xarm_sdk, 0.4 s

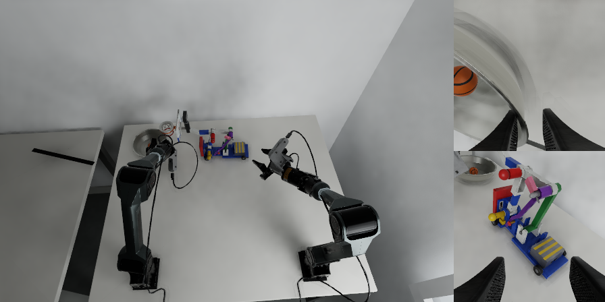R 360 -137 180, 69 61 -39, 71 -67 22, 56. L 469 345 48, 35 49 -80, -92 1 -39, 24. Camera -187 15 1029, 57 -2 -82, -4 -100 -1
right.set_servo_cartesian([360.3, -137.3, 180.2, 150.5, -63.5, 73.7])
right.set_gripper_position(507)
left.set_servo_cartesian([468.6, 344.7, 47.6, -153.8, 27.4, -78.0])
left.set_gripper_position(215)

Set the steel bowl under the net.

right.set_servo_cartesian([360.3, -137.4, 180.4, 150.6, -63.5, 73.6])
right.set_gripper_position(512)
left.set_servo_cartesian([477.1, 349.8, 39.5, -152.6, 26.6, -77.5])
left.set_gripper_position(217)
